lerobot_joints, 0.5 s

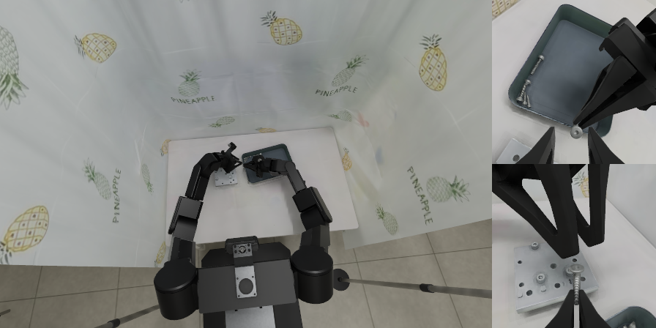R joints -37 19 31 -60 -22 58 9, 523 -44 127, 29 90 -33, 96 -28 6, 4. L joints 39 -7 -26 68 49 -34 -67, 531 -11 166, 21 -73 -65, -84 -47 26, 25. Camera 30 -17 1292, 40 -2 -92, -10 -100 -2
{"right_j1.pos": -37.0, "right_j2.pos": 19.3, "right_j3.pos": 31.0, "right_j4.pos": -60.2, "right_j5.pos": -21.9, "right_j6.pos": 57.9, "right_j7.pos": 8.8, "right_grip.pos": 4, "left_j1.pos": 39.3, "left_j2.pos": -7.4, "left_j3.pos": -26.2, "left_j4.pos": 68.2, "left_j5.pos": 49.1, "left_j6.pos": -33.6, "left_j7.pos": -67.5, "left_grip.pos": 25}

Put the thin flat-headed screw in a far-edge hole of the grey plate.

{"right_j1.pos": -37.0, "right_j2.pos": 19.3, "right_j3.pos": 31.0, "right_j4.pos": -59.9, "right_j5.pos": -21.9, "right_j6.pos": 57.9, "right_j7.pos": 8.7, "right_grip.pos": 0, "left_j1.pos": 39.1, "left_j2.pos": -6.9, "left_j3.pos": -26.2, "left_j4.pos": 68.2, "left_j5.pos": 48.8, "left_j6.pos": -33.3, "left_j7.pos": -67.5, "left_grip.pos": 26}
